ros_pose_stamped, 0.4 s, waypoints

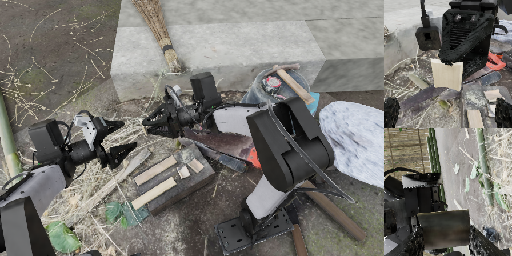R 310 -7 223, 14 97 -20, -10 -19 -98, 39. L 299 57 228, 25 -95 -17, -96 -26 2, 81. Camera -100 7 795, 53 -18 -83, -32 -95 0
right_pose: {position: {x: 0.3100, y: -0.0071, z: 0.2228}, orientation: {x: -0.769, y: 0.083, z: -0.024, w: 0.633}}
right_gripper: {position: 0.0391}
left_pose: {position: {x: 0.2990, y: 0.0574, z: 0.2283}, orientation: {x: 0.612, y: -0.459, z: 0.506, w: 0.398}}
left_gripper: {position: 0.0807}

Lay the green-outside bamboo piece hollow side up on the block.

right_pose: {position: {x: 0.3062, y: -0.0071, z: 0.2297}, orientation: {x: -0.767, y: 0.070, z: -0.025, w: 0.637}}
right_gripper: {position: 0.0348}
left_pose: {position: {x: 0.3047, y: 0.0427, z: 0.2245}, orientation: {x: 0.596, y: -0.483, z: 0.494, w: 0.409}}
left_gripper: {position: 0.0815}
